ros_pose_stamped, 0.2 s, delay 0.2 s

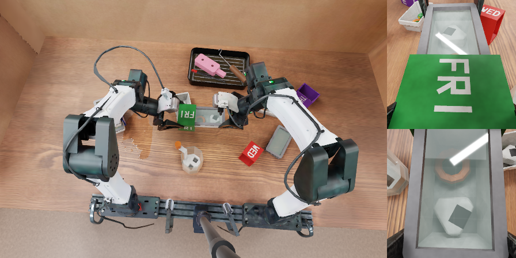R 309 -55 155, -1 60 -80, 100 3 1, 70. L 308 90 148, -2 -89 -45, -100 2 -1, 81. Camera -19 39 858, 37 1 -93, 6 -100 1
right_pose: {position: {x: 0.3093, y: -0.0547, z: 0.1554}, orientation: {x: -0.661, y: -0.681, z: -0.224, w: 0.223}}
right_gripper: {position: 0.0704}
left_pose: {position: {x: 0.3079, y: 0.0902, z: 0.1482}, orientation: {x: 0.594, y: -0.610, z: 0.369, w: 0.374}}
left_gripper: {position: 0.0809}

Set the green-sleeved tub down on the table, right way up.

right_pose: {position: {x: 0.3106, y: -0.0552, z: 0.1512}, orientation: {x: -0.657, y: -0.682, z: -0.225, w: 0.228}}
right_gripper: {position: 0.0298}
left_pose: {position: {x: 0.3073, y: 0.0765, z: 0.1483}, orientation: {x: 0.585, y: -0.606, z: 0.378, w: 0.385}}
left_gripper: {position: 0.0399}
